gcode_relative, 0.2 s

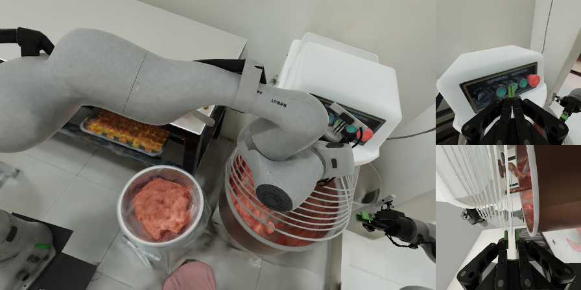R 366 -540 689, -5 99 9, -13 8 -99, 19. L 457 -280 974, 85 -49 -19, -50 -87 0, 0. Camera -14 7 1423, 56 0 -83, 24 -96 16

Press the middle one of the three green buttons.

T1 G91 G1 X0.0 Y0.0 Z0.0 A0.0 B0.0 C0.0 S19.6
T2 G91 G1 X3.7 Y-0.3 Z-1.4 A0.0 B0.0 C0.0 S0.0
